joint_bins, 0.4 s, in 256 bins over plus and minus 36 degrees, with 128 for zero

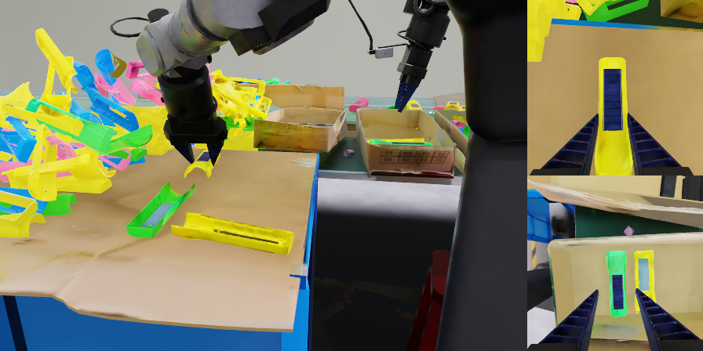R joints 37 -49 -39 -134 -70 84 -105, 177 -431 94, 30 10 -95, 30 -95 0, 55. L joints -66 27 -56 -54 82 50 129, 507 -12 15, 21 -53 -82, -93 -37 0, 41. Camera 25 683 261, 42 -85 -32, -90 -44 0

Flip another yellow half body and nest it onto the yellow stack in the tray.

128 128 128 128 128 128 128 139 98 163 98 83 153 132 90 63
